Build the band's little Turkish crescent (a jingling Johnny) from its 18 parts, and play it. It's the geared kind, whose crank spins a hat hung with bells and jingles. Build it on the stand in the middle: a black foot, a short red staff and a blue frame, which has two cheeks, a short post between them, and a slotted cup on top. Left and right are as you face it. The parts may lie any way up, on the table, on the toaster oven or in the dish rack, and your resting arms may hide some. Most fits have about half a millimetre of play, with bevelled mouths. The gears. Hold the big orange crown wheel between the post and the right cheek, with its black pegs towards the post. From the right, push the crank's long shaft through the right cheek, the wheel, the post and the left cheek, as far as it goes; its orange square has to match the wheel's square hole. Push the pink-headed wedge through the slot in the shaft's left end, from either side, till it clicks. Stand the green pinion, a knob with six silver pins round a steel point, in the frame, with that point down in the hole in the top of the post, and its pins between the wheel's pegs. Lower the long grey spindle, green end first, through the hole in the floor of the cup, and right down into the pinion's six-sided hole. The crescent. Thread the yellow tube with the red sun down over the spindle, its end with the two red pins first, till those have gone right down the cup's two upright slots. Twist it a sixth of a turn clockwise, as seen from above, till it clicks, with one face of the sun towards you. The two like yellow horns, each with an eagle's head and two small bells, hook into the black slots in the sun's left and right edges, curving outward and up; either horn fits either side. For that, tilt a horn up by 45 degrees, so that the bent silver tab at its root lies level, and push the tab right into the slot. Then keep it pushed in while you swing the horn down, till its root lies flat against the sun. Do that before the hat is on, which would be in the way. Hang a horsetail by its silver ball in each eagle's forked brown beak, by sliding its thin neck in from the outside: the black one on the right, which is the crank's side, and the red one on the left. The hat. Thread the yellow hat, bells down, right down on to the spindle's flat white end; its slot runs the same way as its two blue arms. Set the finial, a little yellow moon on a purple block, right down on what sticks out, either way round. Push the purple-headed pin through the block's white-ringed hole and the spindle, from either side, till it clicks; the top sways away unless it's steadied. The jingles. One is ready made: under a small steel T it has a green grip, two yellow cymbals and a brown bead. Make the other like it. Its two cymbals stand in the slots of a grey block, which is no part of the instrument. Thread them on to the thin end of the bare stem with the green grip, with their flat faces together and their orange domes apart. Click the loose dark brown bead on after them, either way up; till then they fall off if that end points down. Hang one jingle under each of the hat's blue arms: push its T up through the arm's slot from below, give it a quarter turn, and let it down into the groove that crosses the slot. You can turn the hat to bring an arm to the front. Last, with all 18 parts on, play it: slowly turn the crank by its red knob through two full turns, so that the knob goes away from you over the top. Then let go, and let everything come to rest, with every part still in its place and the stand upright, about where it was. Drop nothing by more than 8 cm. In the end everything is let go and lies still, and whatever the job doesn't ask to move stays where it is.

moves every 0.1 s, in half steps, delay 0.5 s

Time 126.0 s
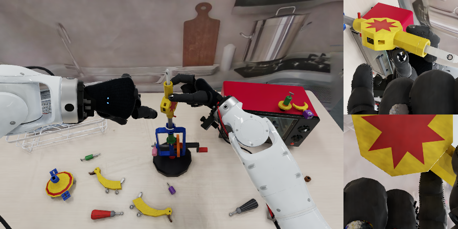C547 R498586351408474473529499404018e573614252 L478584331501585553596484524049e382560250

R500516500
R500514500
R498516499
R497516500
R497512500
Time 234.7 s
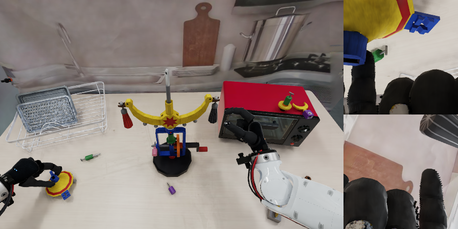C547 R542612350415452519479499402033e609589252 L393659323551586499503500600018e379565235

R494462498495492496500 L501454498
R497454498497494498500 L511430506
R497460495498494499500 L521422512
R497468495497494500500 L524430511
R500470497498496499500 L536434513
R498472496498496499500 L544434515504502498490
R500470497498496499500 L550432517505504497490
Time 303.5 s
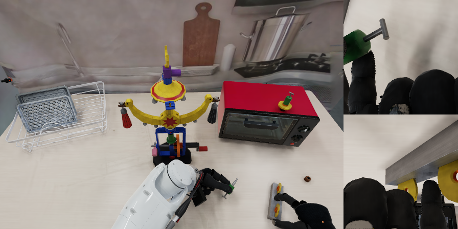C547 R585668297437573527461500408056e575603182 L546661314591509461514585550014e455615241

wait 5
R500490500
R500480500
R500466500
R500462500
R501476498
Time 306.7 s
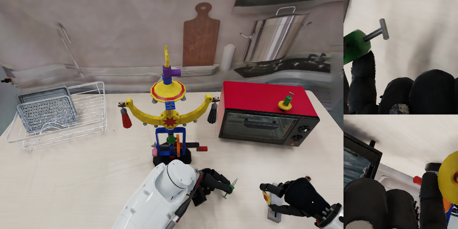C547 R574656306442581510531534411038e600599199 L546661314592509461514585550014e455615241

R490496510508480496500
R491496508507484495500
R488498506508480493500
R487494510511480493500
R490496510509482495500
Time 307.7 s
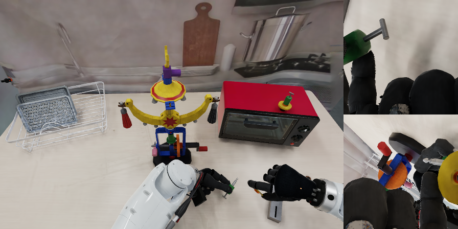C547 R566652311452587503572542445038e610596221 L546661314592509461514585550014e455615241

hold
hold
R494500518500494503500
R489500537502492507500
R480502545502494507500
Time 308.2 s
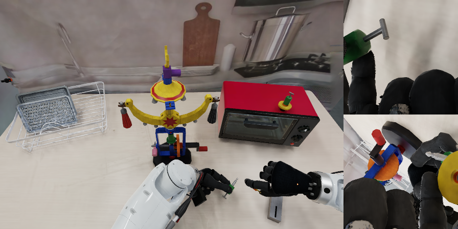C547 R565651313454589503578542455038e610596227 L546661314592509461514585550014e455615241

R476506540
R476506534
R479508527e495500529
R482508519e499496524
R487510510
R488506509
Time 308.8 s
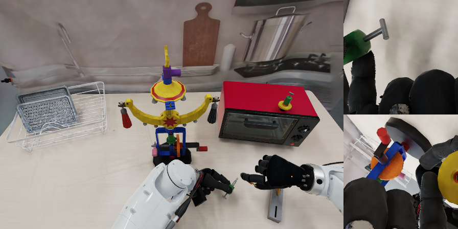C547 R562652320451587502579545459038e608598234 L546661314592509461514585550014e455615241

R488506506
R490506500
R489508494
R489508491e507494498
R490508490e510492497
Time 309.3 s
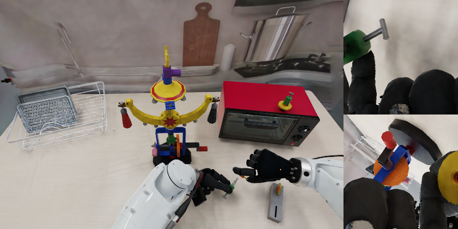C547 R558653325451587502579545459038e606598240 L546661314592509461514585550014e455615241

R496506492
R497502498
hold
hold
R495502496
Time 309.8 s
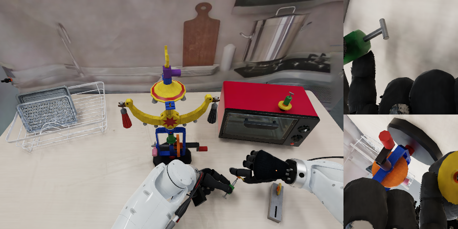C547 R556655324451587502579546458038e605599240 L546661314592509461514585550014e455615241

R492506491
R490508487
R490508490
R492506491
R490506490
R492504494
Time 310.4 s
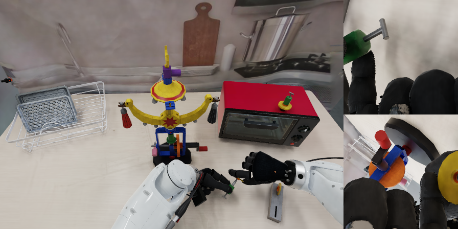C547 R554655323451587502579545459038e606598239 L546661314592509461514585550014e455615241

R492504494
R491506493e507494501
R492504494e507492501
R497504495
hold
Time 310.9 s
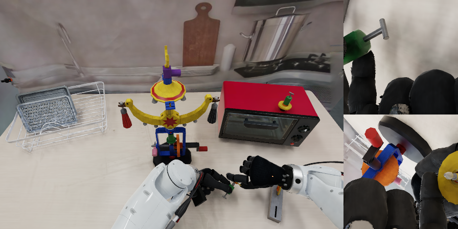C547 R553657321451587502579545459038e606599238 L546661314592509461513585550014e455615241

hold
hold
R500498500500500500522
R500500500500500500522
R500500500500500500510
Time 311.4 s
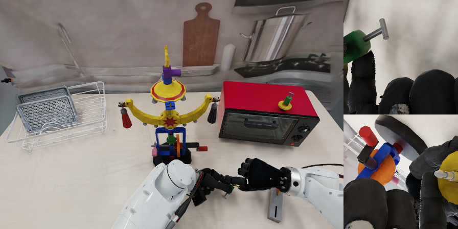C547 R551658320451587502579545459038e607598237 L546661314592509461513585550014e455615241

hold
hold
hold
hold
hold
hold
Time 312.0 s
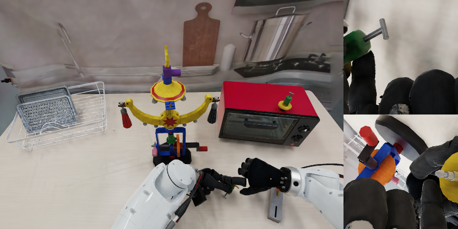C547 R551658320451587502579545459055e608597237 L546661314592509461513585550014e455615241

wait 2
R513478500
R527454498
R537452499497510498500
R535462497494518495500
R527486491491524493500
R525500491490530490500
R523508487489532491500
R521508489489532491500
R521508489487534490500
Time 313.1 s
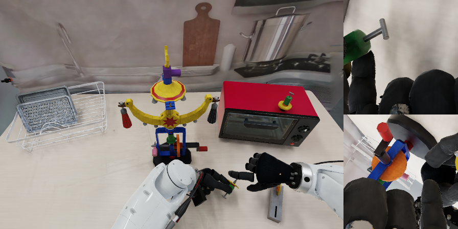C547 R557650320452588503577544454055e611593233 L546661314592509461513585550014e455615241

R519506489487534490500e514470463
R519506489489532491500e512472469
R519508489489532491500
R519508489487532490500
R519506489487532490500
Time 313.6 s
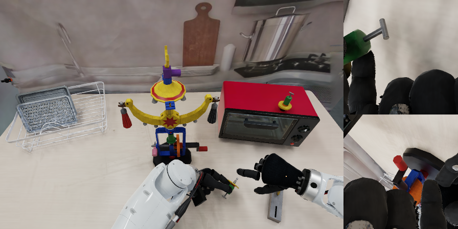C547 R563651319461592507563532429055e616587222 L546661314592509461513585550014e455615241

R519506492489532491500
R518506494488534493500
R518506494488534493500
R518506494491534493500
R518506494491534493500
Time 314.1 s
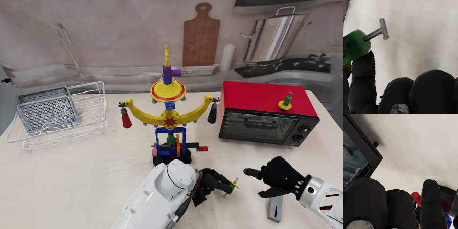C547 R569653317472596507540519410055e618582213 L546661314592509461513585550014e455615241

R517506495489532491500
R517506495489532491500
R514504496489534491500
R512504497489530494500
R508502499492524497500
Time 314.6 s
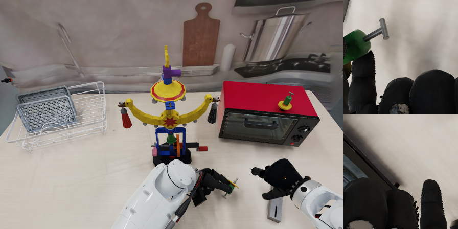C547 R576656316482598504507505400055e615585208 L546661314592509461513585550014e455615241

R510504500494520495500
R502502501497510498500
R502500501497510498500
R510504497494516495500
R508504499494518495500
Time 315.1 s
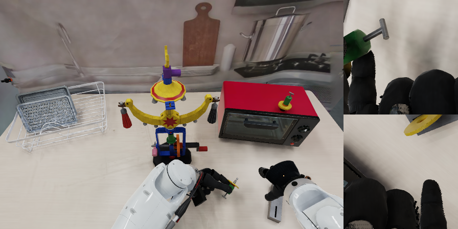C547 R581658314490599498479495402055e611590208 L546661314592509461513585550014e455615241

R506502499495516496500
R502502501498508499500
hold
hold
hold
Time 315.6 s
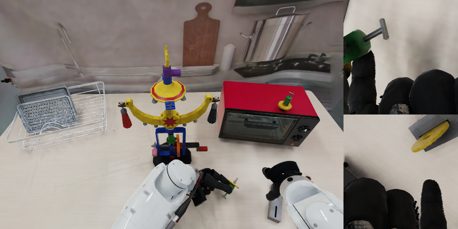C547 R583659314493600494467492406055e609594210 L546661314592509461513585550014e455615241

hold
R522500502503504492500
R540500504506506487500
R540504501504506485500
R527504501503504490500
R514514498
R511520499500500497500
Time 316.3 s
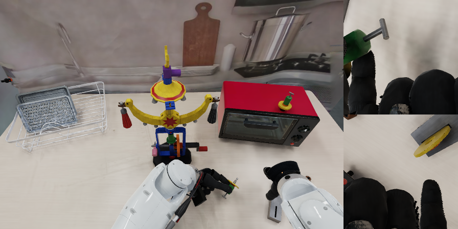C547 R585658315496600495461493408055e608596211 L546661314592509461513585550014e455615241

R510520497
R506516499500502497500
R503508500
R498510499
R501512498
